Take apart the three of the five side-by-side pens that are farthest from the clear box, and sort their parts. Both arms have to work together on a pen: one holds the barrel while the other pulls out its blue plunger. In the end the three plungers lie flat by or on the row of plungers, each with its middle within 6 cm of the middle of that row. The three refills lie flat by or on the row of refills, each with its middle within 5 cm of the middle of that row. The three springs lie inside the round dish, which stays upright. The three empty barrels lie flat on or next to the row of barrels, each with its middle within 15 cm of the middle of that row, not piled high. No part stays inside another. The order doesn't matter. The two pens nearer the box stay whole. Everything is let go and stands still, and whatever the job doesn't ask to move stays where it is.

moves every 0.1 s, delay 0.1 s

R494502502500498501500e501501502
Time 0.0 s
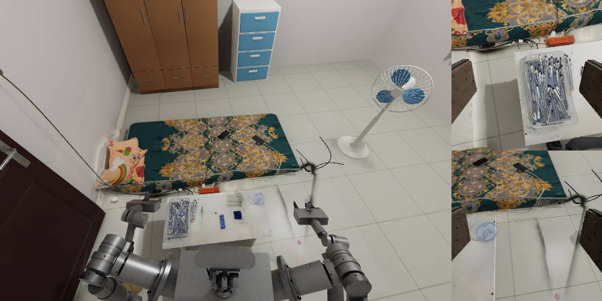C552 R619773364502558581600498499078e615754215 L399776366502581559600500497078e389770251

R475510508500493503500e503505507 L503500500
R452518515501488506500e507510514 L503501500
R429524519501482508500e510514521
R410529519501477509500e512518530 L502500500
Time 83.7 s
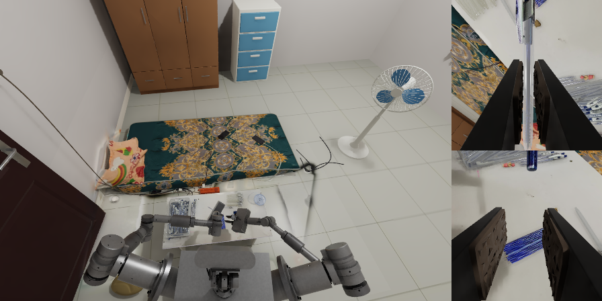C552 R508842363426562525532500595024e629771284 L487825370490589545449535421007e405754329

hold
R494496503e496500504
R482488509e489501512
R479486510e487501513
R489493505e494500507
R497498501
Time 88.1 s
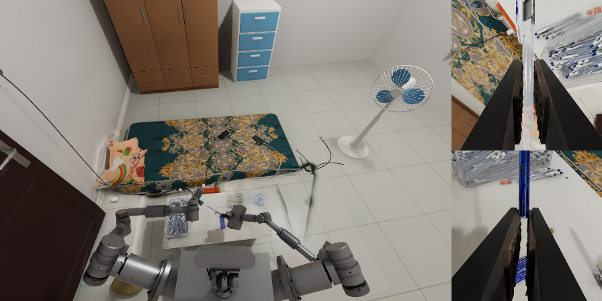C552 R500837367425561527533499594004e625771288 L456802381490588546450535421007e376745332

hold
hold
R505500501
R509501502500501500497
R512503503500503500497
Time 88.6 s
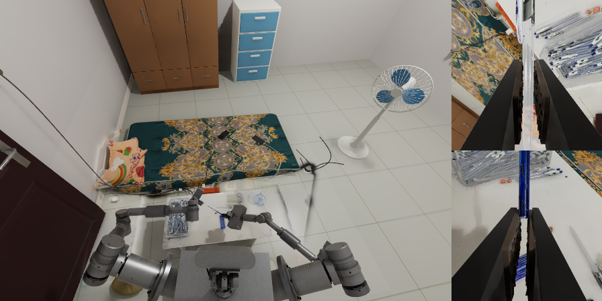C552 R502837367425561527533500594004e626771288 L456802381489588546450535421007e376745332

R513503504
R514503503499502500497
R511502503
R511502503500502500497
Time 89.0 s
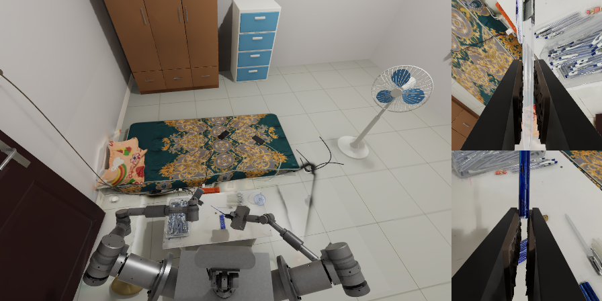C552 R507839367426562528536500593004e629771286 L456802381490588546450535421007e376745332

R512502503500503500497
R514503503500503500497
R514502503500503500497
R514502503
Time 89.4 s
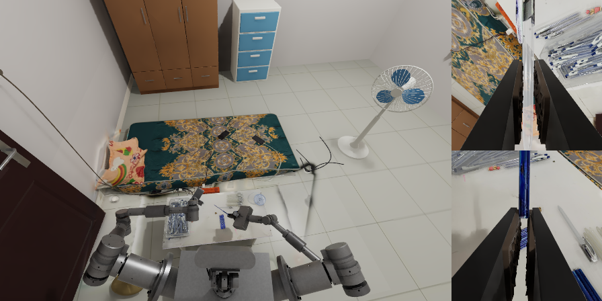C552 R513840368427562531539501592004e632770284 L456802381490588546450535421007e376745332

R510502503499502500497
R510502503
R513502503500502500497
R514503504500503500497
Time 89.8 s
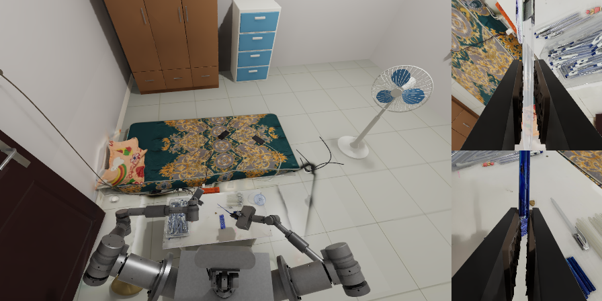C552 R518841369428562532542501591004e634770282 L456802381490588546450535421007e376745332

R513503503500503500497
R513502503500502501497
R514502503499502501497
R515503504499503500497
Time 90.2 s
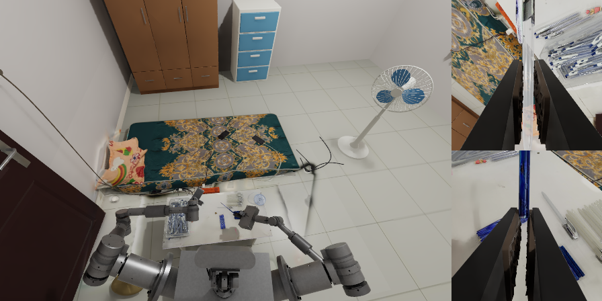C552 R523842371429561535545502589004e637769280 L456802381490588546450535421007e376745332

R509502502
R508502502499502499497
R512502503
R514502503499502499497
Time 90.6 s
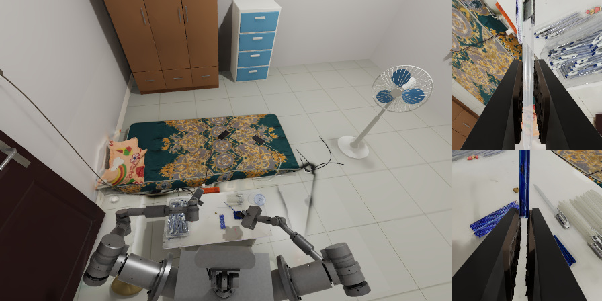C552 R528843372431562536548502588004e639768279 L456802381490588546450535421007e376745332

R514503503499503498497
R513503503499503498497
R514503503498502498497
R514503503498502498497
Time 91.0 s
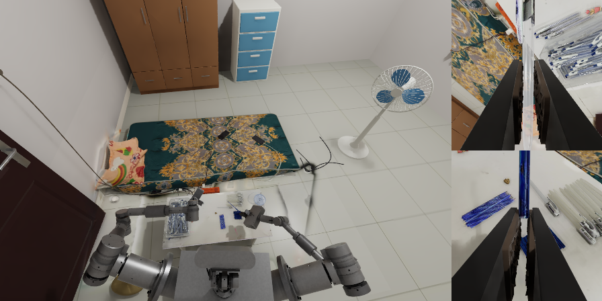C552 R534844373433564538551503586004e641768278 L456802381490588546450535421007e376745332

R510502503
R509502503499502499497
R512502503499503498497
R514502503499503498497
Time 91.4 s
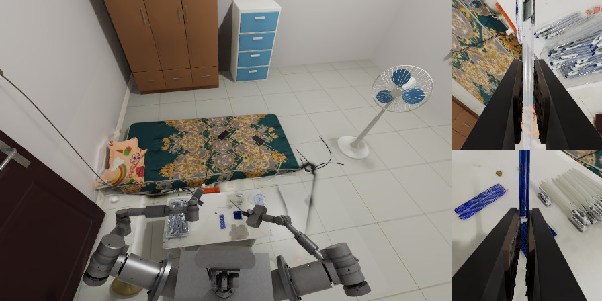C552 R539845374436567538554504584004e642767277 L456802381490588546450535421007e376745332

R514502503498502498497
R514503503498502498497
R514503504498502498497
R514503503498503498497
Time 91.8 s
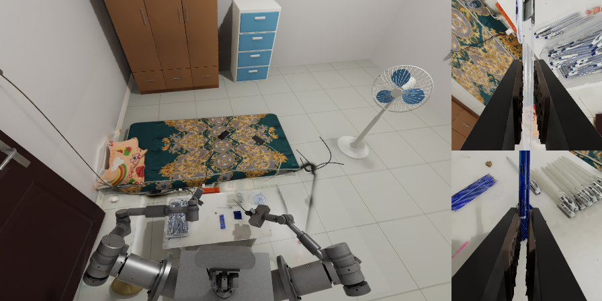C552 R545846376439570539557504582004e644766277 L456802381490588546450535421007e376745332

R510501503
R510502502499502499497
R513503503498502498497
R513503503498502498497
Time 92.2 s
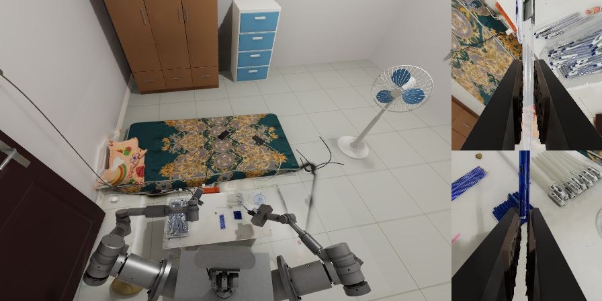C552 R550847377442572539560505580004e645766276 L456802381490588546450535421007e376745332

R513502504498502498497
R514502503498503498497
R514502503498503498497
R513503503498502498497
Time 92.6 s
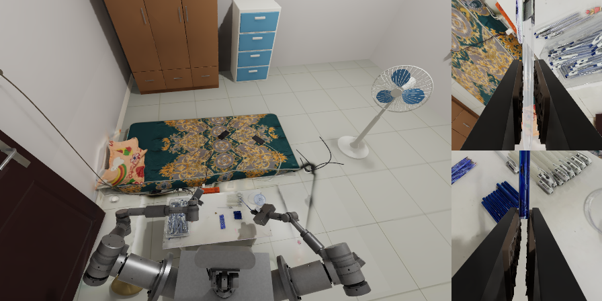C552 R555848378446575539563506577004e646765276 L456802381490588546450535421007e376745332

R510502503
R510501503499502499497
R513502503498503498497
R514503503498502498497
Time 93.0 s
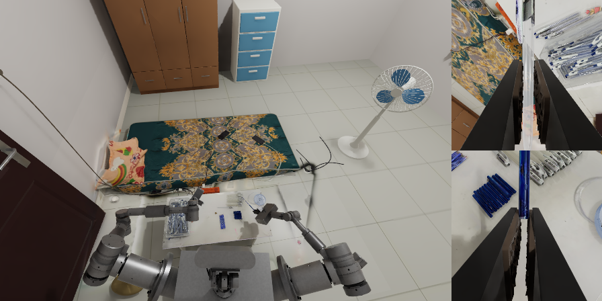C552 R560849379449577539566506575004e648764276 L456802381490588546450535421007e376745332

R514503503498502498497
R513502503498503498497
R513502503498503499497
R514503503498502499497
